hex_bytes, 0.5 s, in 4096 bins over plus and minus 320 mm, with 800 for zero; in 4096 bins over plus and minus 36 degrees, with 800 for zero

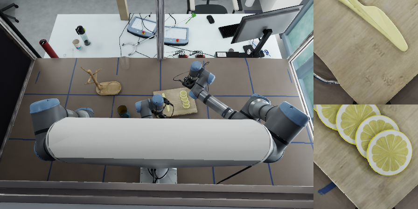R 262 1488 849, 1 100 0, -81 0 58, 46. L -16 1489 582, -1 100 0, 82 1 -57, 45. Camera 1516, -2 91 42, 100 2 0

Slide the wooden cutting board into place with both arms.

8BA7E68037FB800882C557557BC7FF7EA7F5880C50
